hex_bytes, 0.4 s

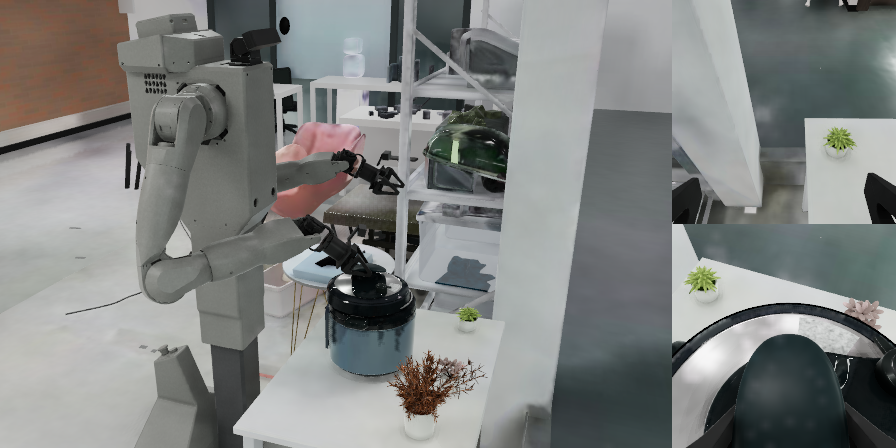R 92 771 1719, 81 59 -1, 0 -1 -100, 53. L 219 651 2146, 88 39 -28, -32 2 -95, 89. Camera 1080, 0 34 94, 100 0 0

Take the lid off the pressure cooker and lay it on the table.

87D7EB7A27F97E67FADCA8297EE7FE800803808020
